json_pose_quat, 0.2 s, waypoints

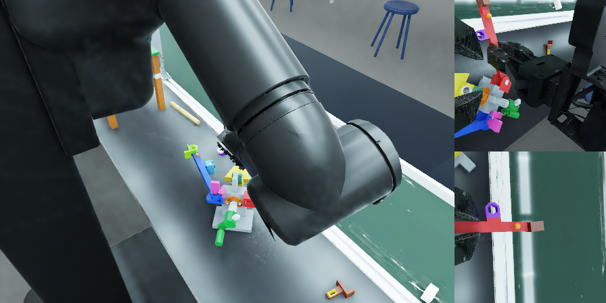R 266 -189 97, 51 -1 -86, -3 -100 -1, 16. L 231 -99 183, -24 -67 -70, -94 33 0, 44. Camera -169 -601 717, 42 62 -66, 83 -56 0
{"right": {"position": [0.266, -0.189, 0.097], "rotation": [0.000, 0.965, -0.013, 0.263], "gripper": 0.016}, "left": {"position": [0.231, -0.099, 0.183], "rotation": [0.315, 0.533, -0.754, 0.221], "gripper": 0.044}}

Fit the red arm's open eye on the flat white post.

{"right": {"position": [0.263, -0.188, 0.096], "rotation": [-0.002, 0.965, -0.011, 0.262], "gripper": 0.032}, "left": {"position": [0.239, -0.061, 0.168], "gripper": 0.040}}
